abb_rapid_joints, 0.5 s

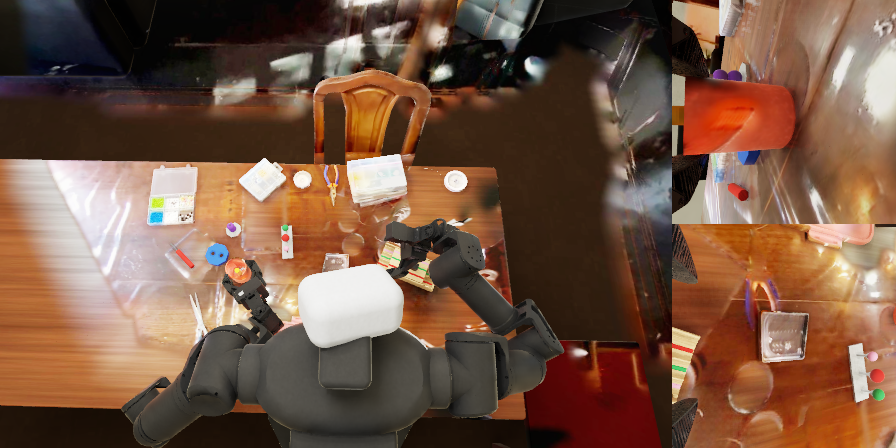R joints -12 -44 28 -131 15 52 77, 341 -119 138, 2 52 -85, 100 -5 0, 92. L joints 30 41 -26 -124 -135 10 -74, 314 336 79, 67 52 -53, -61 79 0, 60. Camera -5 8 1345, 35 1 -94, 2 -100 -1
T_ROB_R: MoveAbsJ [-12.0,-44.5,28.4,-130.8,14.7,51.9,76.9], vmax, fine, tool0;
T_ROB_R: g_MoveTo 92.4;
T_ROB_L: MoveAbsJ [29.8,41.4,-26.3,-123.9,-134.6,10.0,-74.0], vmax, fine, tool0;
T_ROB_L: g_MoveTo 60.0;

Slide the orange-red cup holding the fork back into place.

T_ROB_L: MoveAbsJ [29.5,41.2,-26.5,-123.7,-134.8,10.0,-74.0], vmax, fine, tool0;
T_ROB_L: g_MoveTo 92.0;
